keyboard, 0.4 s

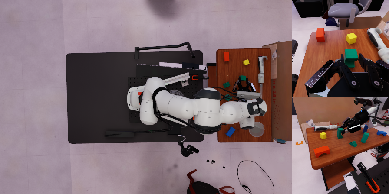R 554 1970 55, 8 53 85, 100 0 -9, 44. Camera 2018, -3 100 -3, 100 3 0

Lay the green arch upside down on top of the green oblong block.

> x1
